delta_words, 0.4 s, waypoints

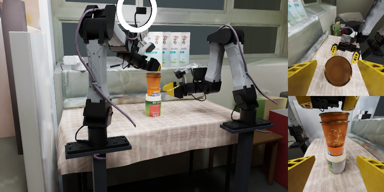R 114 231 1149, -99 6 -13, -13 2 99, 94. L 42 118 1141, 78 42 46, 51 -1 -86, 94. Camera 353, 0 22 98, 100 0 0

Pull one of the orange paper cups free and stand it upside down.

R left 17 near 3 tipaway 0 L right 1 down 11 tipaway 0
